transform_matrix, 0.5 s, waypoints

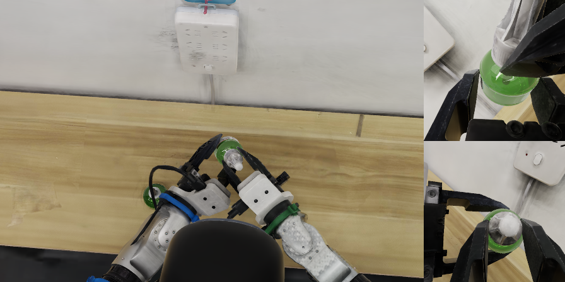R 279 7 174, 71 68 -19, 70 -67 25, 26. L 300 22 147, 89 -46 -9, -42 -69 -59, 43. Camera 15 7 1175, 28 4 -96, 14 -99 0
right matrix: -0.044 0.704 0.709 0.279 0.306 -0.666 0.680 0.007 0.951 0.247 -0.186 0.174; gripper: 0.026
left matrix: -0.208 -0.415 0.886 0.300 -0.557 -0.694 -0.456 0.022 0.804 -0.588 -0.087 0.147; gripper: 0.043

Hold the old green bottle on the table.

right matrix: -0.024 0.699 0.715 0.276 0.315 -0.673 0.669 0.006 0.949 0.241 -0.204 0.169; gripper: 0.025
left matrix: -0.205 -0.445 0.872 0.293 -0.564 -0.674 -0.477 0.016 0.800 -0.590 -0.113 0.140; gripper: 0.031
